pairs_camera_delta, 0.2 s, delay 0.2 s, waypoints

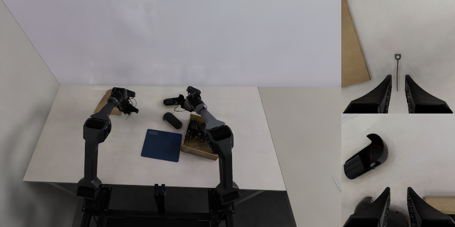R 96 -39 1172, -9 13 99, 90 43 3, 23. L -265 -6 1201, 1 46 89, 93 31 -18, 19. Camera 1053, 2 -54 -84

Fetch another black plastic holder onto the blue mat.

R: position x=-10 y=-76 z=+49 rotation rx=+17.6 ry=-1.2 rz=-30.3 grip=+5 | L: position x=+0 y=+0 z=-1 rotation rx=-0.1 ry=-0.1 rz=-0.5 grip=+1
